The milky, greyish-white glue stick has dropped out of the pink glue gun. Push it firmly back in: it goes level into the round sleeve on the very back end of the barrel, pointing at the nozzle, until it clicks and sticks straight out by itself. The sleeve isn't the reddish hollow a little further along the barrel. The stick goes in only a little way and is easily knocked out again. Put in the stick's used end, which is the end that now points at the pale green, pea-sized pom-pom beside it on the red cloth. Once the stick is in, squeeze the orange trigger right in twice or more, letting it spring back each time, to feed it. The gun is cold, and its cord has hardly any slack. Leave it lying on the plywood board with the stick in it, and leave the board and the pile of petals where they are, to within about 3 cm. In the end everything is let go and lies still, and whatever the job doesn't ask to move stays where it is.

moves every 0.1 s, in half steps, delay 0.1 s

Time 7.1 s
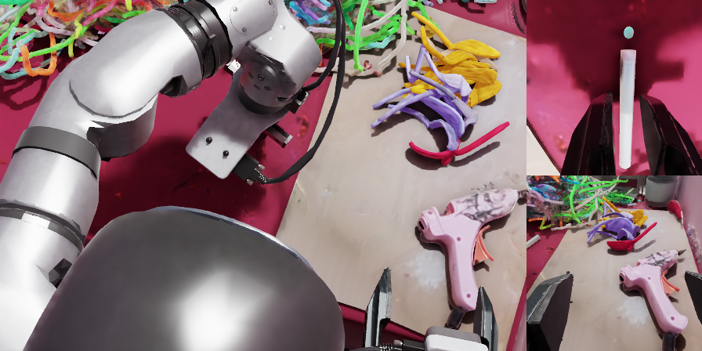C576 R539666266518530594598502481080e521633181 L495691308479598494422487561013e473627295

L493506499501500502492
L493506499501500502492
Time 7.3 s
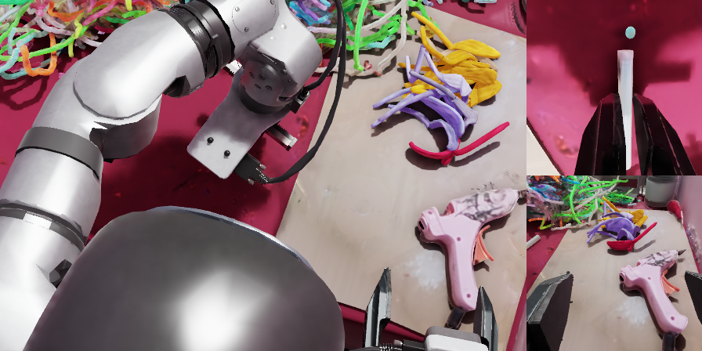C576 R539666266518530594598502481080e521633181 L495691308479598493421487561009e473628295

L495506498498500501492
L496488493495484503492
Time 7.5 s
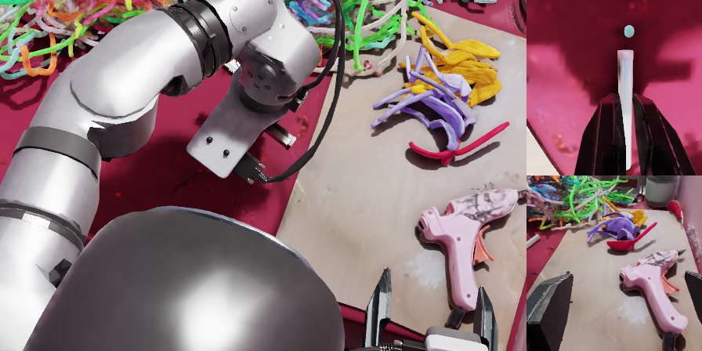C576 R539666266518530594598502481080e521633181 L495691308480598494421487561009e473627295

L497472486491468504492
L504466480491454504492
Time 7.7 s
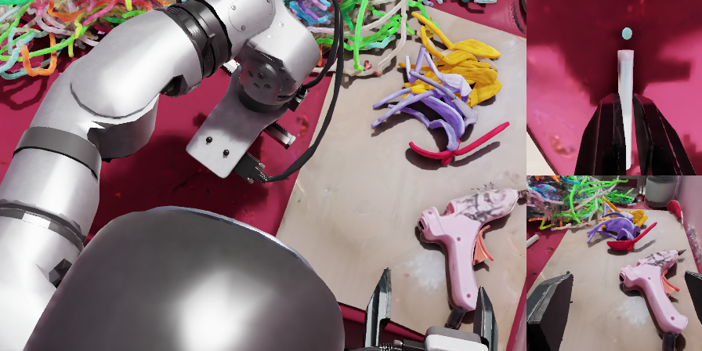C576 R539666266518530594598502481080e521633181 L494690308478597492419486557009e472628295

L512468476491454504492
L515474477491454504492
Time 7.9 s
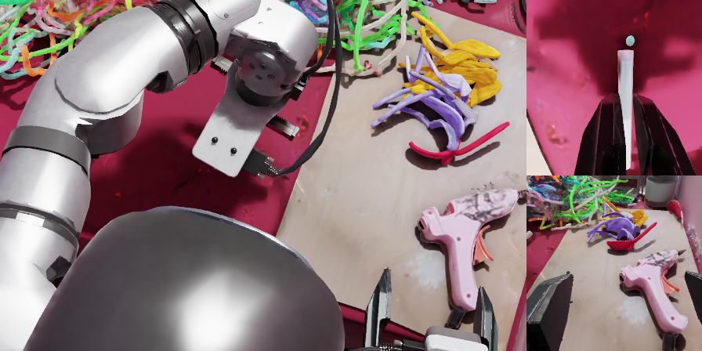C576 R539666266518530594598502481080e521633181 L494688307478597487412486545009e470627296

L515478477492452506492e487480506
L515482477495452507492e490478507
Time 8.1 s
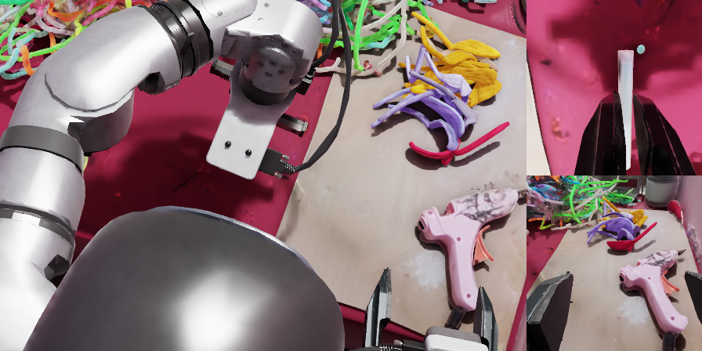C576 R539666266518530594598502481080e521633181 L496686305479596482407485533009e468627296

L512486479496452509492
L512488476493452508492
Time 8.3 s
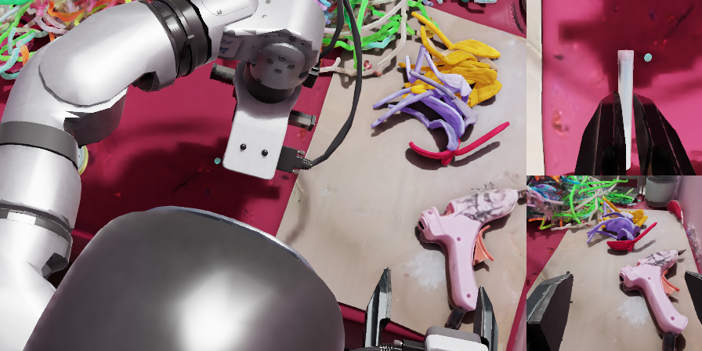C576 R539666266518530594598502481080e521633181 L497684303479595478403483520009e467625297

L514486479495452507492
R510508511496502496460 L514486479496452509492
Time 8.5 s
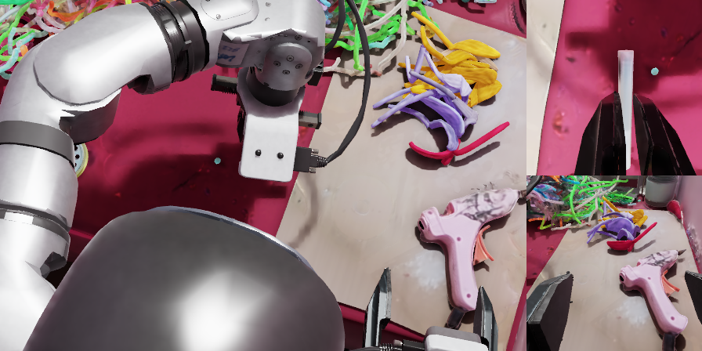C576 R539666266518530594598502481080e521633181 L498684301480594474402481506009e467625297

R520516521491504491460 L517486480495452507492e502476504
R525522528487506488460 L520486481495452507492e504474504
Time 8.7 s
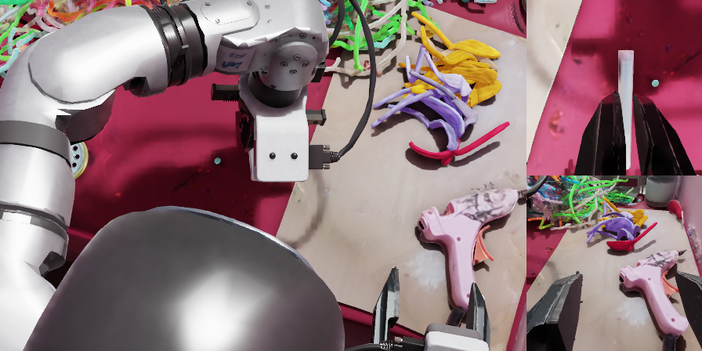C576 R540666267518530594598501481057e521635181 L499683300481594470403478492009e466624297

R528524529487508487460 L517490480495452507492
R529526526485508488465 L515496477493452508492
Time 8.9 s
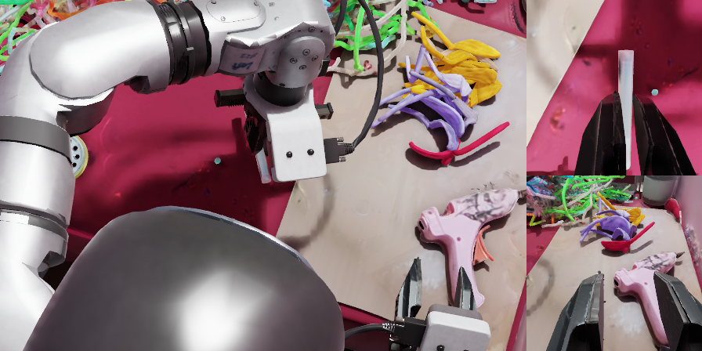C576 R541668270520532592598497480026e523638184 L500682298483593467405475479009e466622298

R529528526483508488483e526536529 L519494479495452507492
R528528524482506491500e527534531 L522492482495452507492
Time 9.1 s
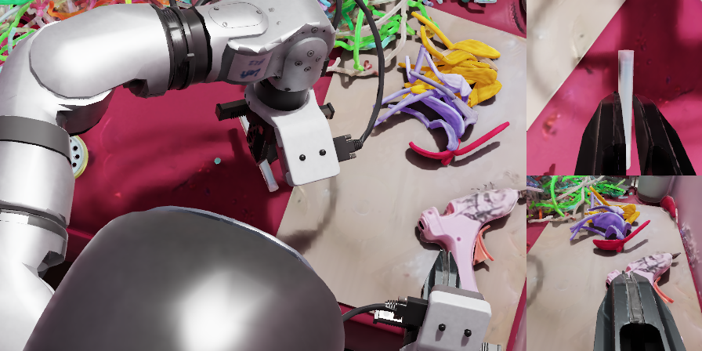C576 R544670273523535591597493478000e524642186 L501682296485592462410472467009e466622298

R526528525481504494500 L526490480494452505492
R524532521480504496500 L528490479493452504492
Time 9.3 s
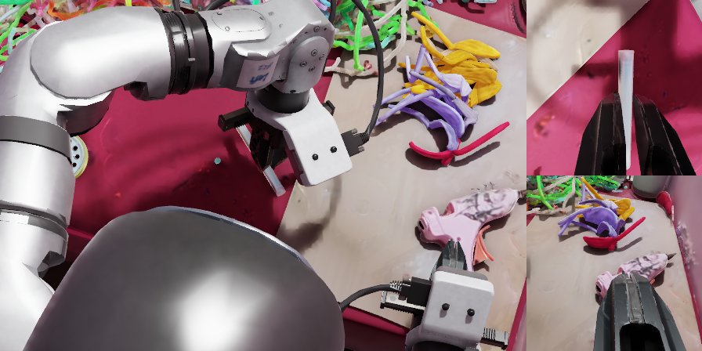C576 R546672275525539589597488478000e527645189 L502682294488591459417469455009e467622298

R525532519480506496500 L528492479494452505492
R522532518480504501500 L529494478494452505492e509492500
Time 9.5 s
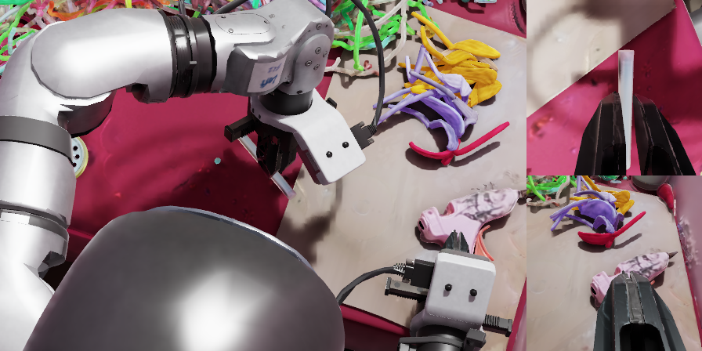C576 R548675278526543586596486478000e529648193 L504682293492590456424466444009e467622298

R521532514479504504500 L529496477494452505492e509494500
R518532509481502507500 L524496477492452506492
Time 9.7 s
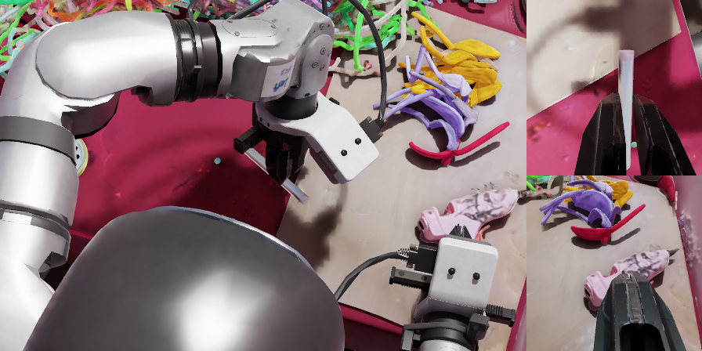C576 R549677280527548583596485478000e530650196 L507682291497589454434464434009e468622298

R514530506482502509500 L524498477492452506492
R512526505486502512500 L529496477491452504492
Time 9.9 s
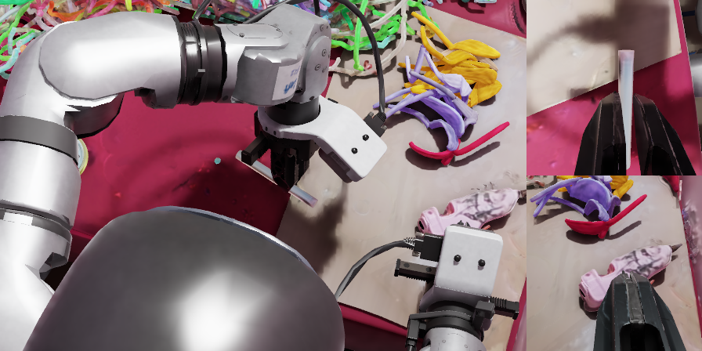C576 R550680280526553581597485478000e532652199 L508682289502588453445461426009e469622298

R509524504488502515500 L529498474489452505492
R505520502488502517500 L532498475489454505492
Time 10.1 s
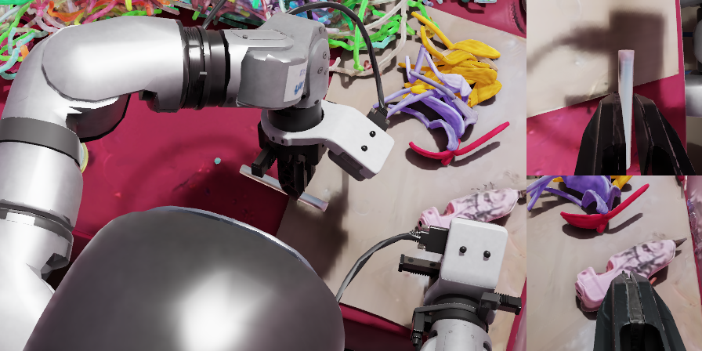C576 R551682281525557578597488479000e533653201 L510683287507587451457459420009e469623297

R505518502491502518500 L532500475489454505492
R504516500493502517500 L534500478489452505492
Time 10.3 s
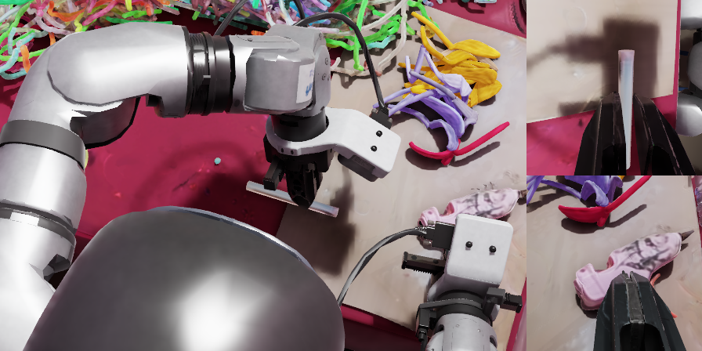C576 R551684281522561576597492479000e533654203 L513683285512586450468456416009e470625297

R504514500496502518500 L534500478489452505492
R500520491491502513500 L536500478489452505492
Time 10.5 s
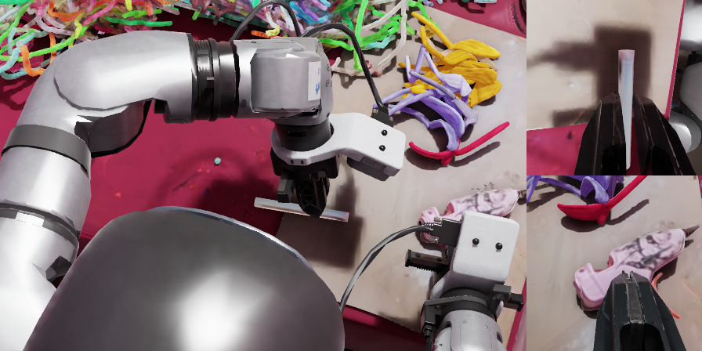C576 R552684281519563576598496479000e534654204 L516684283517585450482453414009e471627296

R497530481486502512500 L540500478489452505492
R493546468478502509500 L539502480487454506492
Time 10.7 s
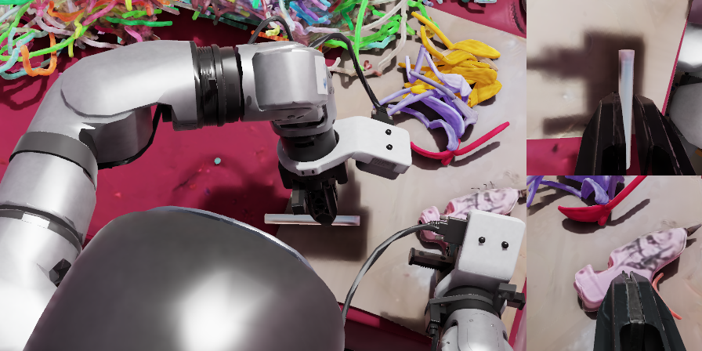C576 R552684282517563576598499479000e534654204 L518685281522584451496451413009e472630294

R490556458474502511500 L538502483488458504492
R487556457474502511500 L529498487490470503492
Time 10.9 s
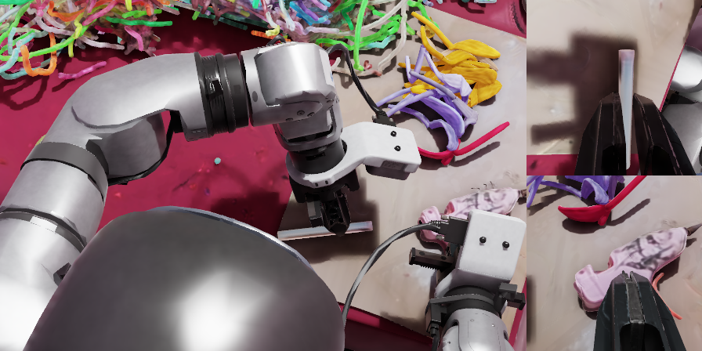C576 R552684282517563576598499479000e534654204 L522686279527583452508448415009e473634292

R488562450470502511500 L527498491494478501492
R486566445466502513500 L526500494494482501492
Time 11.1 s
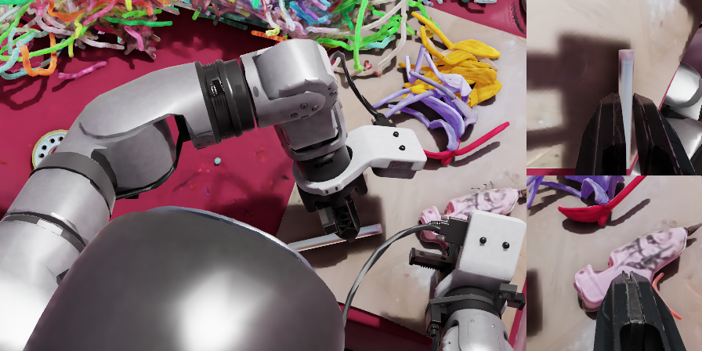C576 R552684282517563576598500478000e534654204 L524687278530583452517446417009e475636291

R485572438464502513500 L523502493494484501492
R484574437462502514500 L520500495496488500492
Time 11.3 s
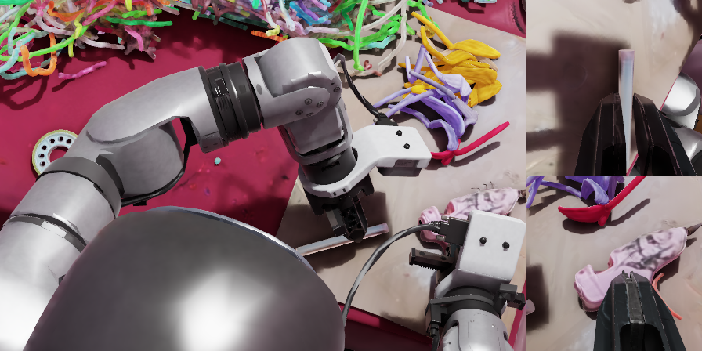C576 R552684282517563576598500478000e534654204 L526688278532582453522446419009e476637290

R482576433462502513500 L515498495497492499492e504494503
R481578431460502514500 L513498494497494499492e500492504
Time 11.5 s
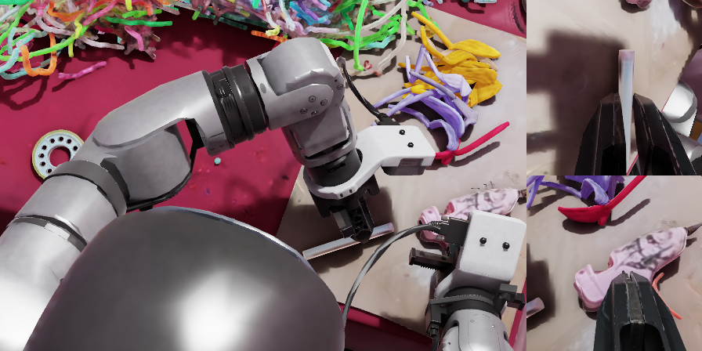C576 R552684282517563576598500478000e534654204 L527688278533582454525445420009e477638289

R480580429458502514500 L511500490495496498492
R481584427458502514500 L510500493497494499492
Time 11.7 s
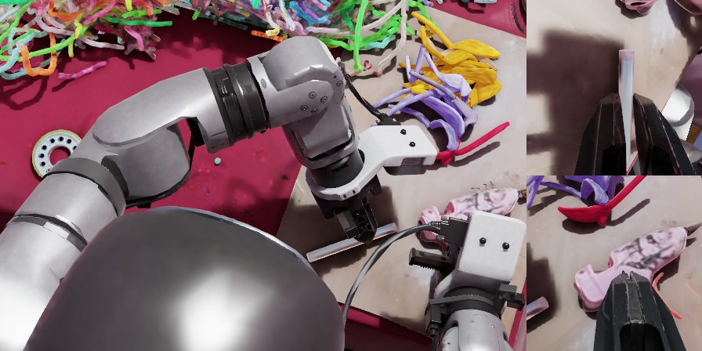C576 R552684282517563576598500478000e534654204 L528688278534582454527444421009e477637289

R479586423456502515500 L513498494
R478588421456502515500 L514496493497496499492
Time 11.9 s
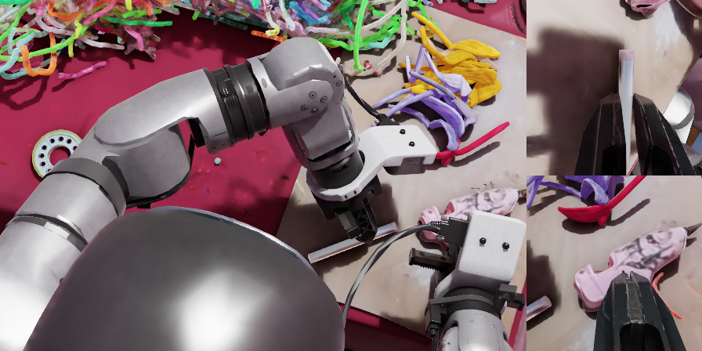C576 R552684282517563576598500478000e534654204 L528689278535582455529445422009e477637289

R479586423454502516500 L509496496
R479586423454502516500 L507494496
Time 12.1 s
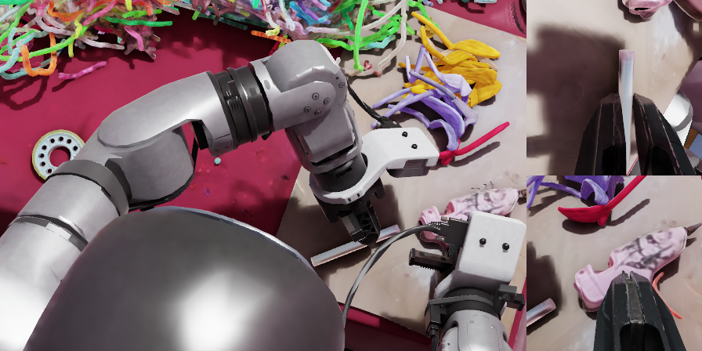C576 R552684282517562576598500478000e534654204 L529689277535582455530444423009e478638289

R479586423454502516500 L507492496
R479586423454502516500 L505494497
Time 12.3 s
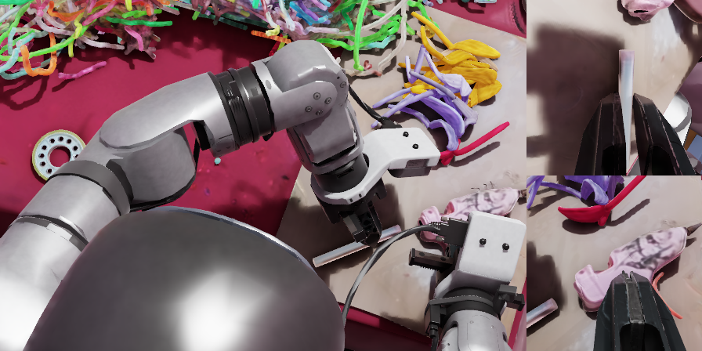C576 R552684282517562576598500478000e534654204 L529689277535582455531444423009e478638289

R479586423454502516500 L505494497
R479586423454502516500 L504494496
R479586423454502516500 L503494496
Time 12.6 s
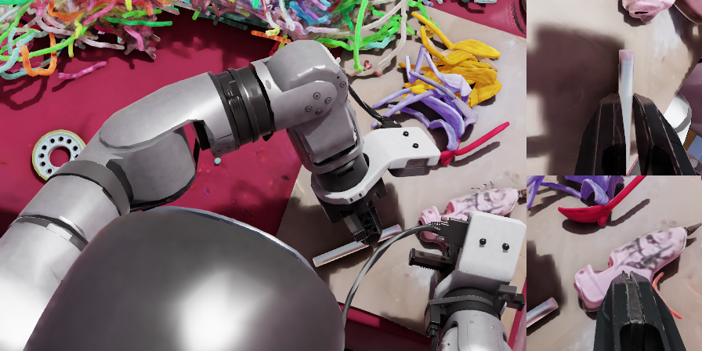C576 R552684282517562576598500478000e534654204 L530689277535582455531444423009e478638289

R479586423454502516500 L504494498
R479586423454502516500
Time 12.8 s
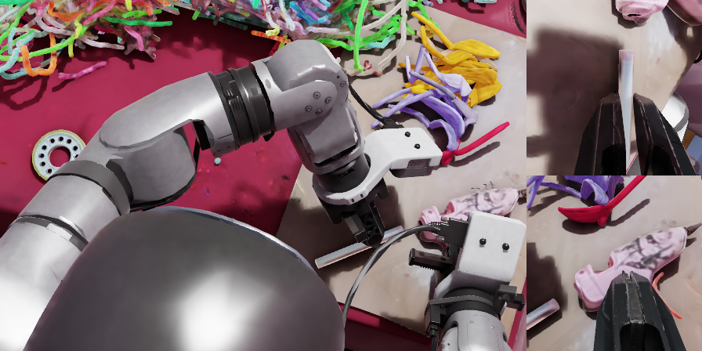C576 R552684282517562576598500478000e534654204 L530689277536581454530443423009e478638289

R479586423454502516500
R479586423454502516500
R479586423454502516500
R479586423454502516500 L505500502501500497492
R479586423454502516500 L513498504501502497492
R479586423454502516500 L516498505
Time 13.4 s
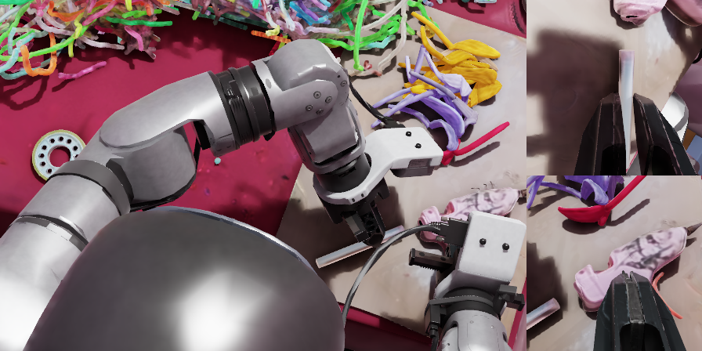C576 R552684282517562576598500478000e534654204 L531688277536581454529443423009e478637289

R479586423454502516500 L513504509
R479586423454502516500 L511504508500502500492
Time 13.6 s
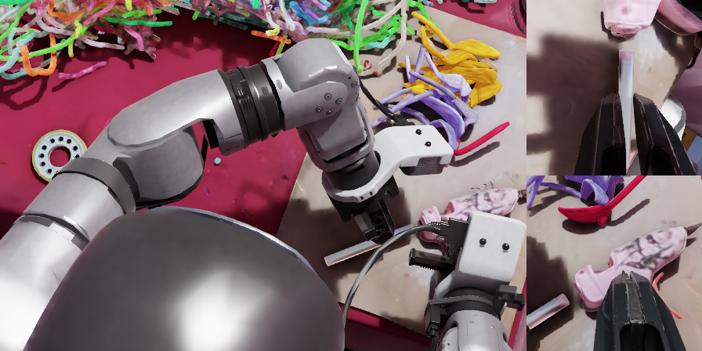C576 R552684282517562576598500478000e534654204 L533687277537581454528443423009e480636289

R479586423454502516500 L512502510501500497492
R479586423454502516500 L513500507503498496492
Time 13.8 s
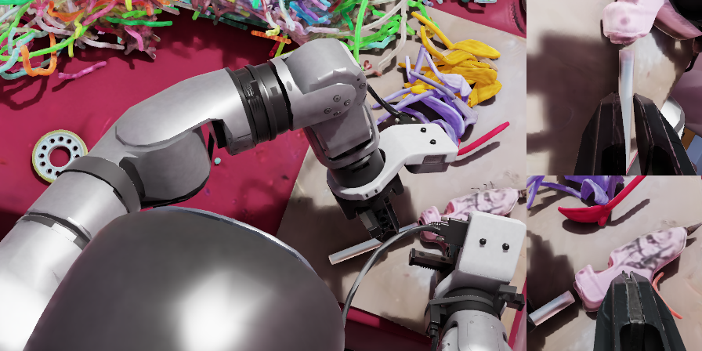C576 R552684282517562576598500478000e534654204 L534687277537580453527442423009e481635289

R479586423454502516500 L519494506504498494492
R479586423454502516500 L521492507504498491492
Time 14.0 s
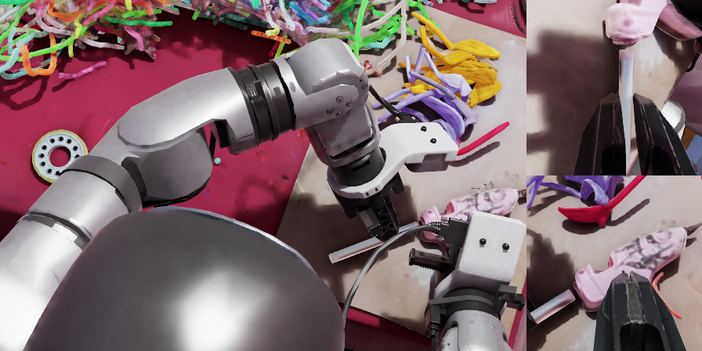C576 R552684282517562576598500478000e534654204 L534687278536580453528443423009e482634288

R479586423454502516500 L525490510504496489492
R479586423454502516500 L528488515505496488492
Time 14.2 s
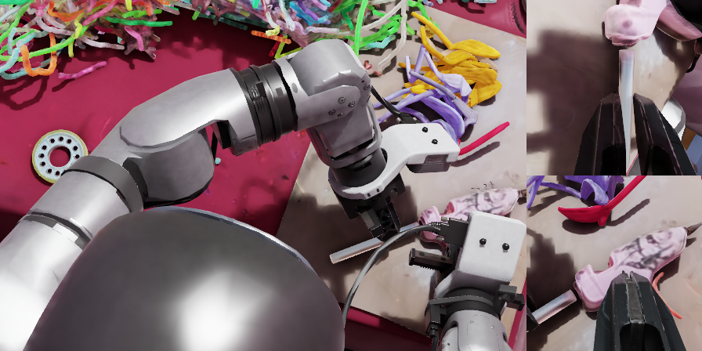C576 R552684282517562576598500478000e534654204 L534687278536581453528443423009e482634288

R479586423454502516500 L530486521504498487492
R479586423456502515500 L532482520504498487492
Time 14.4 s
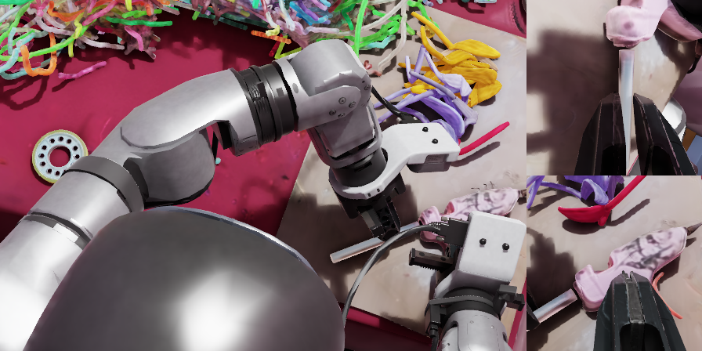C576 R552684282517562576598500478000e534654204 L534688278536581453528443423009e483634288

R479586423456502515500 L534480519506498486492
R479586423454502516500 L532482515506498486492
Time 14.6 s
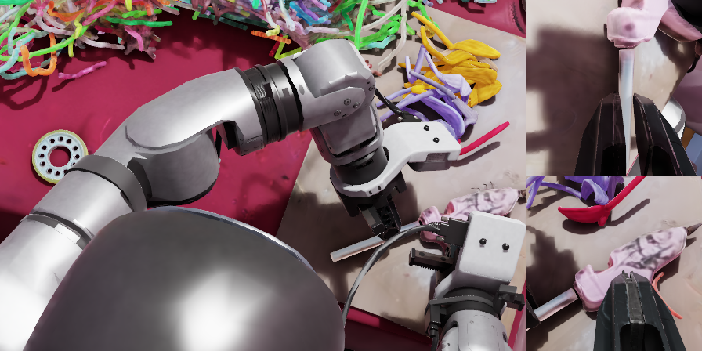C576 R552684282517562576598500478000e534654204 L535687278536581453528443423009e483633288

R479586423454502516500 L524486508504500489492
R479586423454502516500 L520490508504500491492
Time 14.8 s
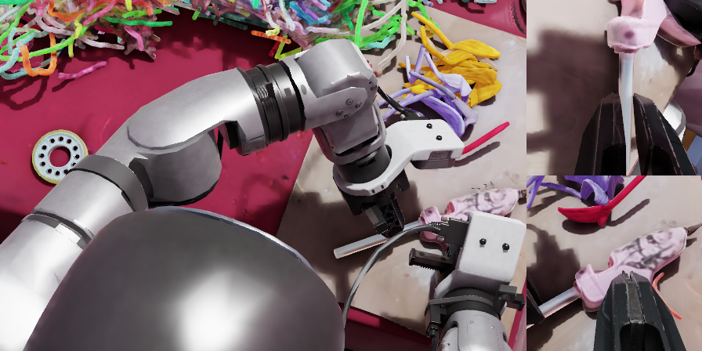C576 R552684282517562576598500478000e534654204 L535687278536581453528443423009e484633288

R479586423454502516500 L514494506504500494492
R479586423454502516500 L512496505504500494492
